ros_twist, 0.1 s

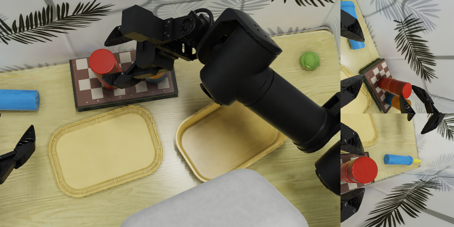R 465 107 180, 15 74 -66, 98 -20 0, 65. L 364 297 197, 71 -39 -58, -48 -88 0, 65. Camera 147 24 1119, 20 -3 -98, -16 -99 0

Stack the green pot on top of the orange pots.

right_twist: {linear: {x: 0.000, y: 0.001, z: 0.004}, angular: {x: 0.00, y: 0.00, z: 0.00}}
right_gripper: {position: 0.066}
left_twist: {linear: {x: 0.000, y: 0.000, z: 0.000}, angular: {x: 0.00, y: 0.00, z: 0.00}}
left_gripper: {position: 0.066}
